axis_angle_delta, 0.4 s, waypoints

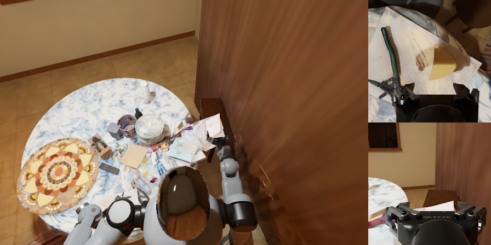R 548 -226 166, 96 12 -24, 12 -99 0, 102. L 45 433 62, 9 8 -99, -67 74 0, 85. Camera -99 4 1314, 52 -2 -85, -3 -100 1

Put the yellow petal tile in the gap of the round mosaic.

left position: -3.5 -0.7 -3.4; rotation: -0.07 0.11 -0.99 8.5; gripper: 8.4
